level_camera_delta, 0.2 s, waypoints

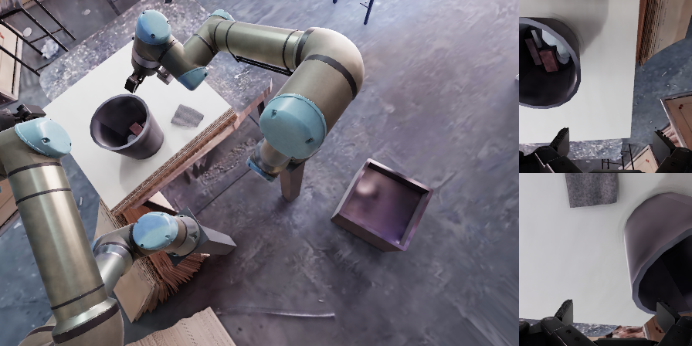R -477 696 569, -59 79 17, -41 -12 -91, 88. L -684 565 328, -31 87 39, -79 -1 -62, 88. Camera 990, -10 95 31, 99 10 0

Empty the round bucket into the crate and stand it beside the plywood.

R486509469499496502500
